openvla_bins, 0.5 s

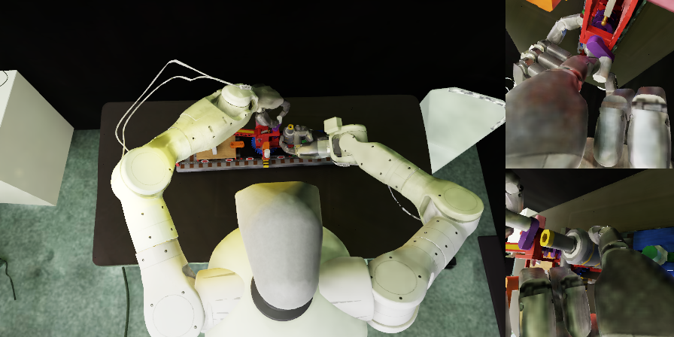R 122 -117 1242, -53 -62 58, 82 -54 17, 40, tips -35 -72 201, -32 -121 202, -15 -76 99, 4 -80 92, 22 -87 79. L 82 -151 1189, 31 46 83, 49 -83 27, 14, tips -31 92 191, -30 114 191, -12 79 97, 5 80 91, 24 86 80. Camera 1301, -1 -32 -95

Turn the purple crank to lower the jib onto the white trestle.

128 128 128 128 128 128 75 128 128 128 128 128 128 128 128 128 128 128 128 128 128 128 132 132 126 128 128 128 8 128 128 128 128 128 128 128 128 128 128 128 128 128 128 128
